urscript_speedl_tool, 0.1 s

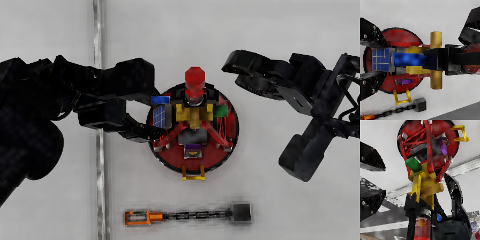R 92 860 304, -66 63 40, -57 -77 29, 32. L -41 939 251, 58 82 1, 0 1 -100, 39. Camera 1071, 0 97 25, 100 0 0

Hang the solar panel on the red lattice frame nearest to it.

speedl(in_tool([0.000, 0.000, 0.000, 0.00, 0.00, 0.00]), a=5) # right
rq_move(171) # right
speedl(in_tool([0.017, -0.006, -0.010, 0.01, 0.04, 0.02]), a=5) # left
rq_move(255) # left
